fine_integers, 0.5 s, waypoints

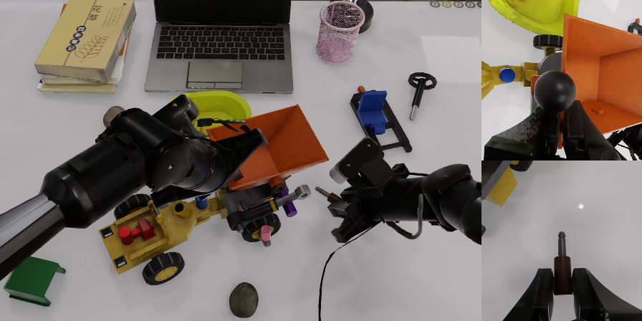R 386 -206 44, 42 43 -80, 71 -71 0, 15. L 364 -24 161, 40 -34 -85, 29 -83 47, 3. Camera 6 -37 726, 56 -1 -83, -1 -100 0
38605,-20555,4439,-25586,-10610,-8438,1526,36430,-2369,16062,26134,5317,4647,297

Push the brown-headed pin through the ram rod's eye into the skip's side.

38840,-20605,4919,-25536,-10650,-8730,0,36374,-2323,16104,26159,5296,4650,38
